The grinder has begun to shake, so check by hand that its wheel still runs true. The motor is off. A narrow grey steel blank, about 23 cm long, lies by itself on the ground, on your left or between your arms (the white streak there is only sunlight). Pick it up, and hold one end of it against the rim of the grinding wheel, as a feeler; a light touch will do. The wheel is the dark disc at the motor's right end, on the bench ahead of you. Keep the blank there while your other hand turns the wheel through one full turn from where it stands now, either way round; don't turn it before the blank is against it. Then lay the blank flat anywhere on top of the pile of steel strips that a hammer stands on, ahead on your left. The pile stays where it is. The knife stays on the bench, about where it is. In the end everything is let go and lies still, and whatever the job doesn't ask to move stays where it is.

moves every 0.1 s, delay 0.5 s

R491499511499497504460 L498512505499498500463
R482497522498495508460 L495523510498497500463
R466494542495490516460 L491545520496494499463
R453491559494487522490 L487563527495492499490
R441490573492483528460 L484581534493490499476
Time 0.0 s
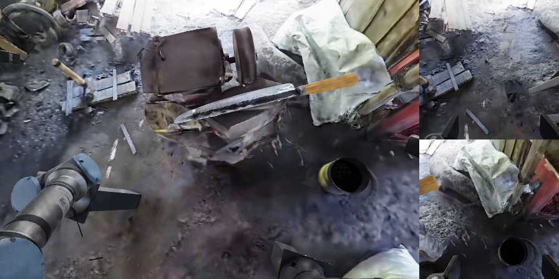C572 R587617273513587548596500474087 L343621344512588545596501472087

R433490583491481531460 L482593538493488499491
R428490589490479534460 L481601539492487499500
R425491592490479535460 L481605540492486499500
R423494593490479536466 L481607539491486499500
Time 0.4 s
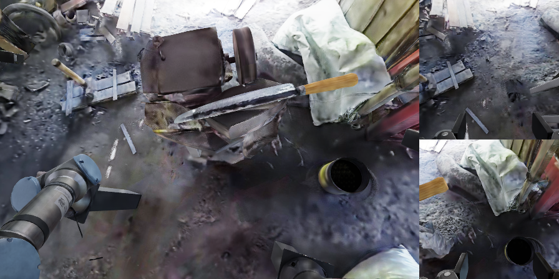C572 R584617276508588547597504476073 L343625345511589545597501474074

R422497593490479536481 L481608538491486499500
R424502588490479535492 L481609536491486499500
R427506584491480533493 L481610535491486499500
R437509570492483528500 L481611534491486499500
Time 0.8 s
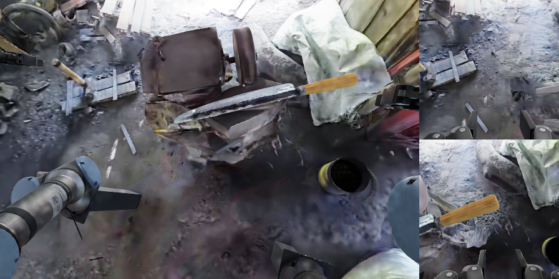C572 R567615296477590538595529491027 L338647355508591540599498484050

R447511558493486524500 L480611533491486499500
R464509539495490516500 L480612531491486499500
R477506525497494510500 L481612528492486499500
R488503514499497505500 L481614523492486499500
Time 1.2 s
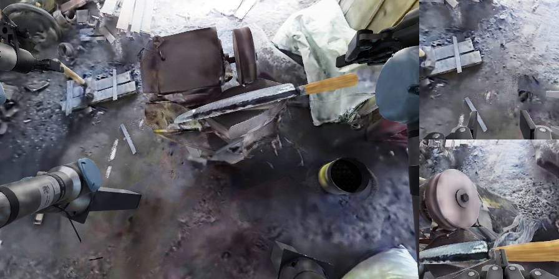C572 R550614315449582525585552502001 L333670363505594535600497494050

R494502507500498503500 L481615518492486499500
R497501503 L482615507491486499500
R498500502 L482615498491486499500
L484611482491486499500
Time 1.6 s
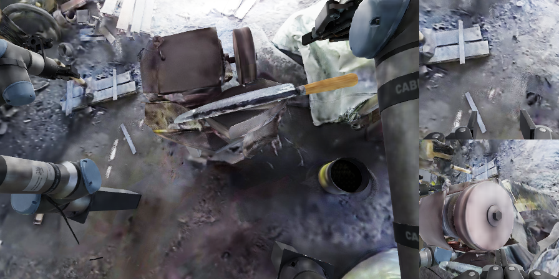C572 R535616332428569511570571509000 L328699373502596527600496508050

L485608467491486499500
L488600448491486499500
L491592433491486499500
L493589426491486499500
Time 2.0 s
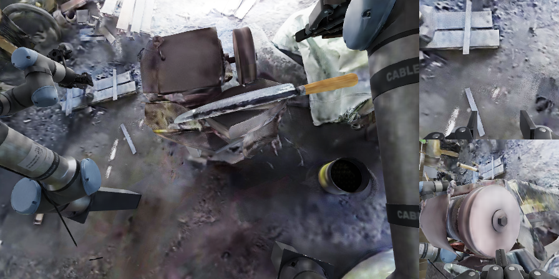C572 R533617334426566509567574510000 L323727377500598520598496520050

L495588424492486499500
L496588433492487499500
L497588443492487499500
L498578459493489499500
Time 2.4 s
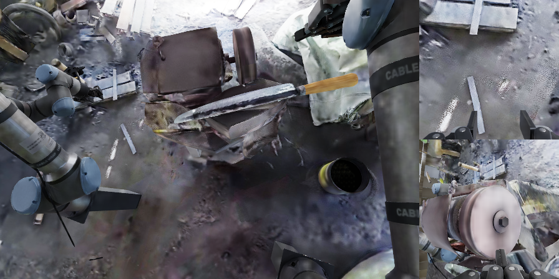C572 R532617335425566508566574510000 L320753371499599513595497531050

L499568472494491499500
L499547484496494499500
L500530492498496499500
L500517496
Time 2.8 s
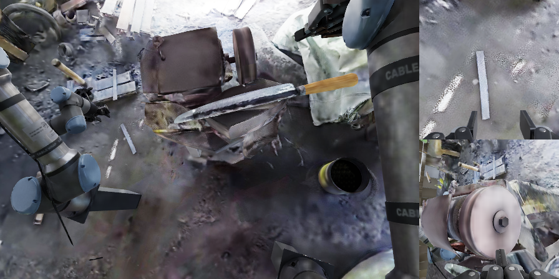C572 R532617335425566508566574510000 L318772356499600506591498541050

L500508499
L500504500
L499502500
hold
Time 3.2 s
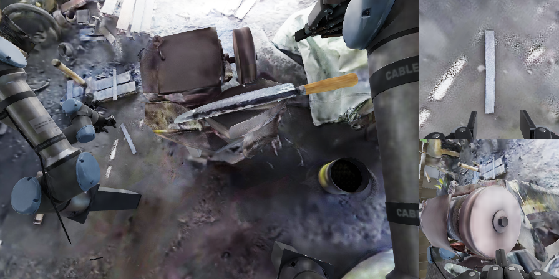C572 R533617335425566509567574510000 L318791346500600500587500549050

hold
hold
hold
hold
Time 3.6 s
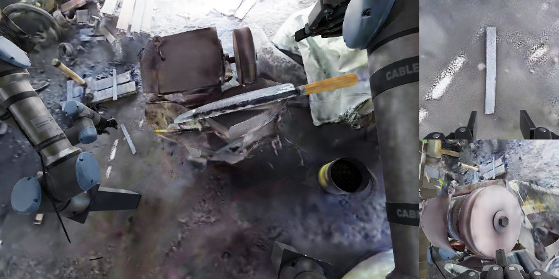C572 R533617335425566509567574510000 L318794345500600500587500550050

L500509500
L499518501
L498537501
L497553502500501500500
L496572502
L495586502499502501500
L496591501
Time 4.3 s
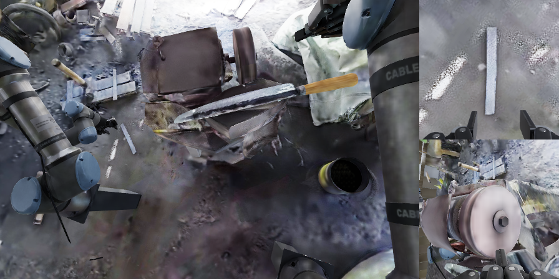C572 R533617335425566509567574510000 L318795345500600500586500550050

L496592501
L497583500
L498575500
L498563500
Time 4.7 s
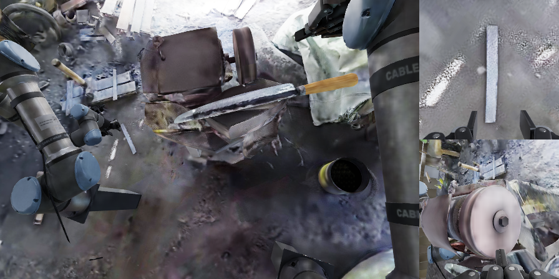C572 R533617335425566509567574510000 L317806346500600500587500550050

L499554499
L499538499
L500524499
L500514500
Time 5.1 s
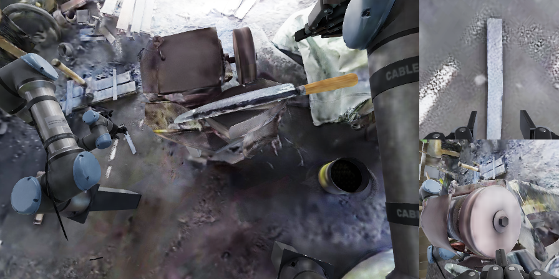C572 R533617335425566509567574510000 L316827346500600499587501549050

L500507500
L500503500
hold
hold
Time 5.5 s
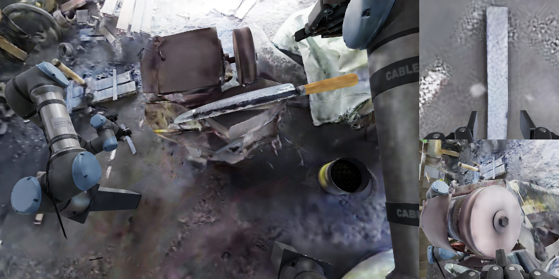C572 R533617335425566509567574510000 L316841346500600499587501549050

hold
hold
L500501499501501499500
L500502500
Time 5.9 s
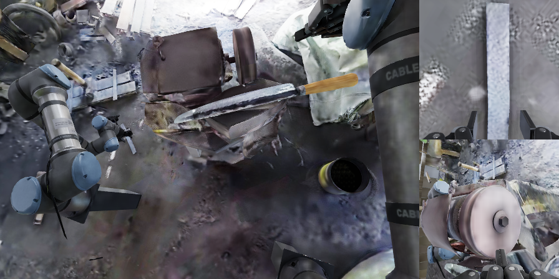C572 R533617335425566509567574510000 L316843346500600499587501549050

L500502500502501499500
L499503500503501499489
L499503500504500499489
L498503500503500499489
L499503501
L499503501
L499503501
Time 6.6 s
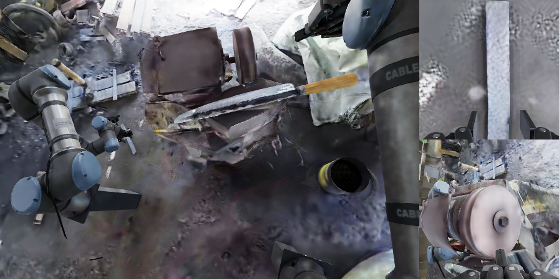C572 R533617335425566509567574510000 L316844346500600500588500548050

L499503501
L499503501
L499503501
L499503501
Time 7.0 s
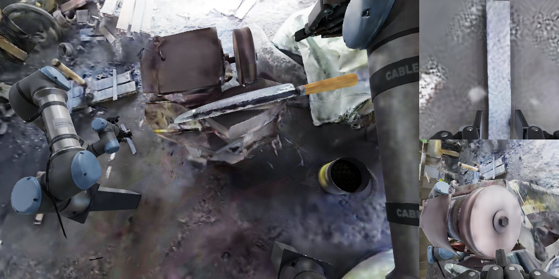C572 R533617335425566509567574510000 L316844346501600502588498548039

L500503501
L500503501
L500503500
L500503500
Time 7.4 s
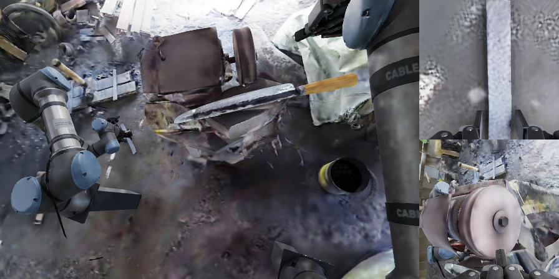C572 R533617335425566509567574510000 L316845346501600502588498548039

L500503500
L500503501
L500500500
hold
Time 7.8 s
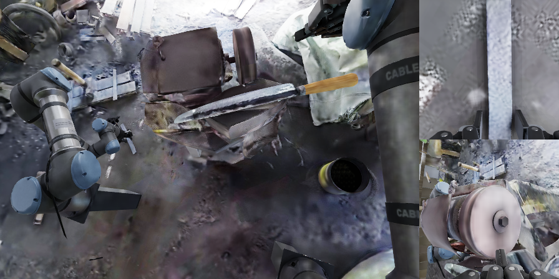C572 R533617335425566509567574510000 L315846346501600502588498548039

L500499500
L500498499
L500497499
L500496499
L500497499
L499496500500500500460
L499496501500500500460
L499497501500500500460
L499497501
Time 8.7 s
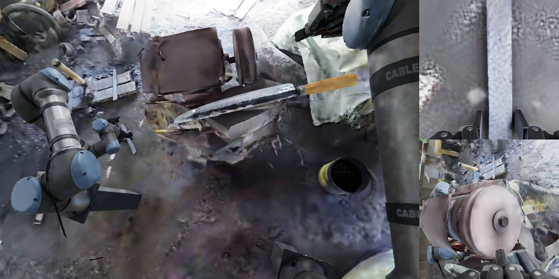C572 R533617335425566509567574510000 L316846346501600502588498548039

L499498501500500500472
L499498501500500500472
L499498501500500500472
L499499501
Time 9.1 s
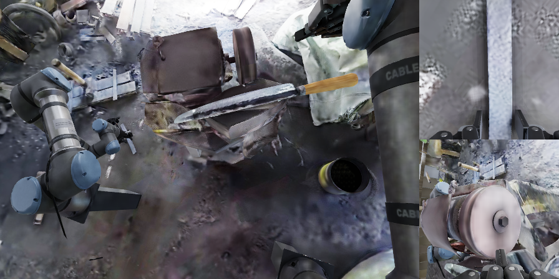C572 R533617335425566509567574510000 L316846345501600502588498548033

hold
hold
hold
hold
L500489500
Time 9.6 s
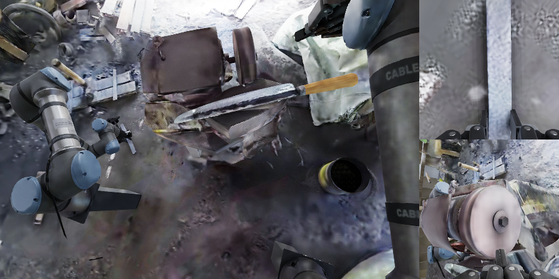C572 R533617335425566509567574510000 L316845345501600502588498548028

L500478500
L501455500
L502435500
L506414501
L509400502500502499490
L516391503500504498490
L520387504499506496490
L526385506499508495490
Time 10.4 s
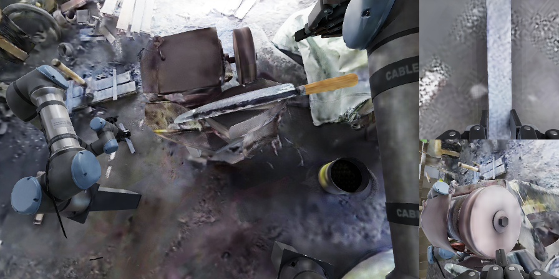C572 R533617335425566509567574510000 L316840346501600502588498548028

L530385506498509494490
L533385507498510494490
L535385507498510493490
L536385506498510493490
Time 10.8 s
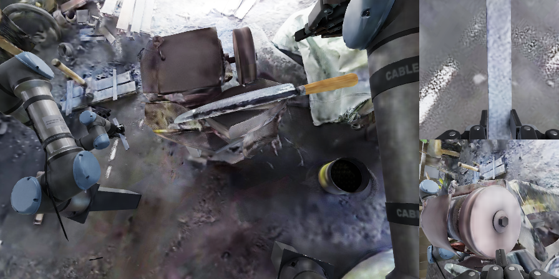C572 R533617335425566509567574510000 L317818346502600502588498547028

L537385505498510493490
L539386502498510493490
L540386499498510494490
L542387496498510494490
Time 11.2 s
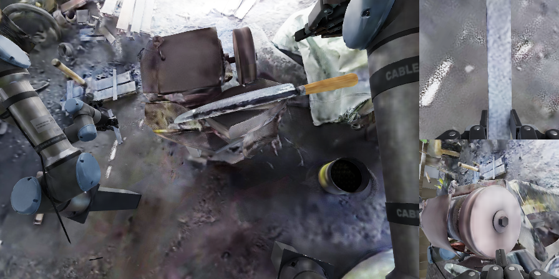C572 R533617335425566509567574510000 L323790349506600500591494541028

L543387493498510494490
L545388491498510493490
L546388490498510493490
L547388488498510493490
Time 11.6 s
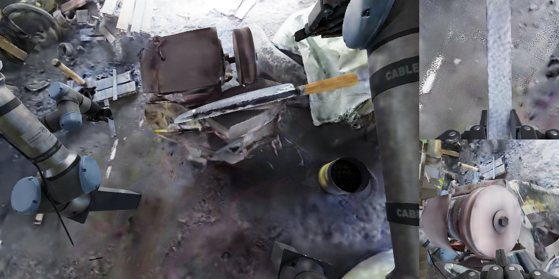C572 R533617335425566509567574510000 L331762351512599498594489533028

L548388486498511493490
L549389484498511494490
L549389482498511494490
L550390481498510494490
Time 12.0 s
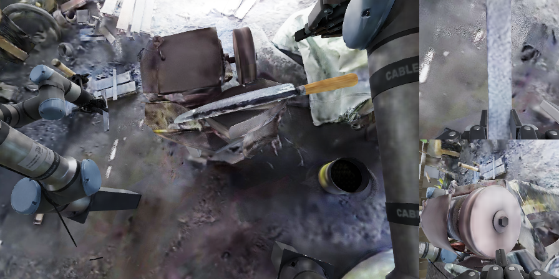C572 R533617335425566509567574510000 L340739350516599495595486527028

L551390479498510493490
L551391478498510493490
L552391477498510493490
L552392476498510493490
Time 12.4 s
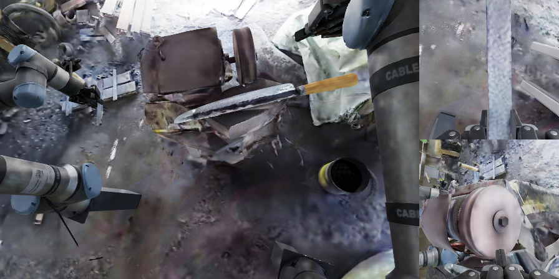C572 R533617335425566509567574510000 L352709347522597491596480518028

L553392475498510494490
L554394474498510494490
L555394473498510494490
L558396472497510493490
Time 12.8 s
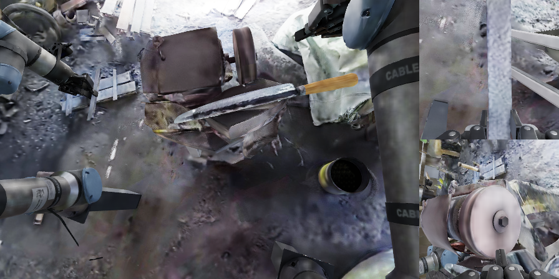C572 R533617335425566509567574510000 L364683343526596488596475510028

L560397471497510493490
L563400470497510493490
L565402469498510493490
L569406468498510494490
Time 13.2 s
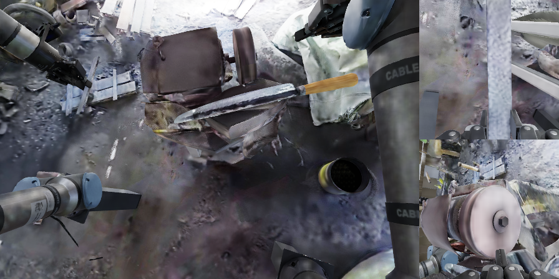C572 R533617335425566509567574510000 L377657337530594484595470502028

L573409466498510494490
L579416464498510494490
L583421463497510493490
L590431460497510493490
